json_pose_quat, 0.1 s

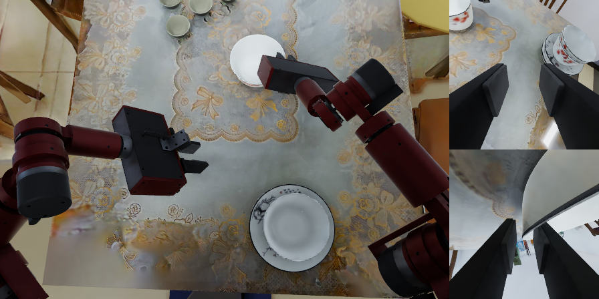R 661 -166 66, 73 16 -67, 5 96 28, 19. L 405 20 159, 8 -67 -74, -88 -39 26, 35. Camera 264 -62 787, 24 4 -97, 3 -100 -3
{"right": {"position": [0.661, -0.166, 0.066], "rotation": [0.391, 0.076, 0.910, 0.119], "gripper": 0.019}, "left": {"position": [0.405, 0.020, 0.159], "rotation": [0.289, 0.804, -0.472, 0.217], "gripper": 0.035}}

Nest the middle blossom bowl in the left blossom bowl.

{"right": {"position": [0.664, -0.165, 0.059], "rotation": [0.391, 0.075, 0.910, 0.115], "gripper": 0.000}, "left": {"position": [0.404, 0.020, 0.159], "rotation": [0.289, 0.804, -0.472, 0.218]}}
